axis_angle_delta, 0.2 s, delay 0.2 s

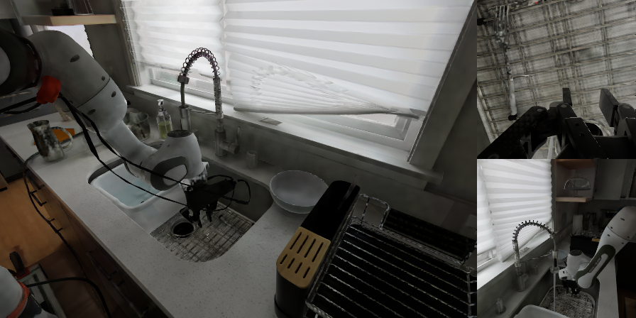R 511 -63 -80, 8 -8 -99, -97 21 -10, 31. Camera 136 -553 543, 64 56 -52, 65 -76 -1

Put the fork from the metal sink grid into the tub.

position: 6.3 -1.8 -3.5; rotation: 0.75 -0.58 0.33 2.8; gripper: 3.1
